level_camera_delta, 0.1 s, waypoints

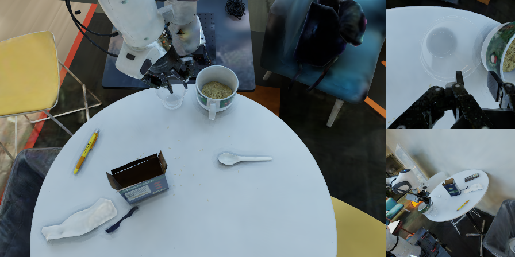R -40 609 433, 25 97 7, 95 -26 18, 36. Camera 725, 0 89 45, 100 0 0

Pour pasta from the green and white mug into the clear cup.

R554497521496513518499
